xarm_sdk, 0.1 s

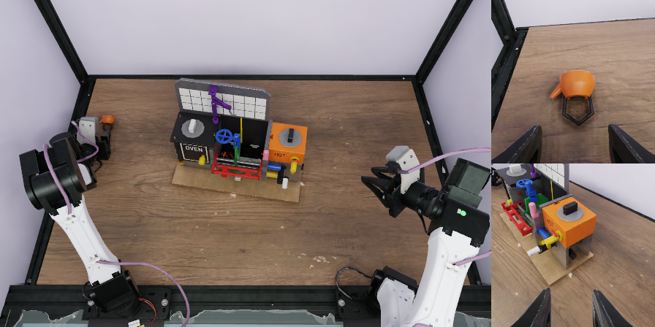R 217 -255 265, 69 58 -43, 66 -75 5, 27. L 493 464 33, 93 -9 -35, -9 -100 -1, 47. Camera -178 25 979, 51 -1 -86, 0 -100 1
right.set_servo_cartesian([217.5, -254.9, 265.4, 173.3, -64.2, 47.7])
right.set_gripper_position(239)
left.set_servo_cartesian([493.3, 464.5, 33.3, -178.9, -69.3, -6.4])
left.set_gripper_position(411)

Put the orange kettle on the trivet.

right.set_servo_cartesian([214.5, -244.4, 267.8, 178.9, -68.0, 46.2])
right.set_gripper_position(247)
left.set_servo_cartesian([493.3, 464.5, 33.3, -178.8, -69.4, -6.6])
left.set_gripper_position(405)
